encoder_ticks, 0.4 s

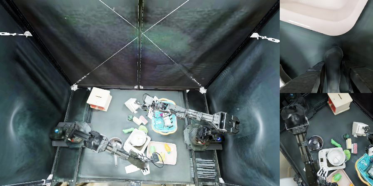R joints -20 -12 23 2 24 -2, 147 -23 263, 25 76 -59, -95 32 1, 0. L joints -22 45 -28 8 68 -47, -184 -46 12, 10 -11 -99, -93 -36 -6, 16. Camera -223 -1 1229, 45 -1 -89, 2 -100 2
1819,1915,2308,2076,2320,2028,0,1796,2555,1728,2145,2827,1515,16

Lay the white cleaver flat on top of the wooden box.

1819,1915,2308,2076,2320,2028,1,1802,2502,1705,2148,2915,1527,0
